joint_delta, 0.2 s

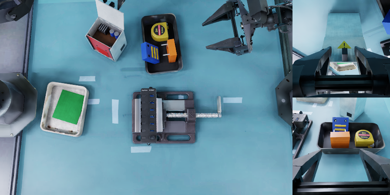R joints -60 4 55 -81 -59 33, 181 -160 122, -10 92 -38, 99 11 1, 64. L joints 40 34 -33 -7 109 -21, 267 115 170, -32 20 -93, -51 -86 -1, 39. Camera -152 4 806, 22 3 -98, 0 -100 -3

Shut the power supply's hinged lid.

L499477524503486506501
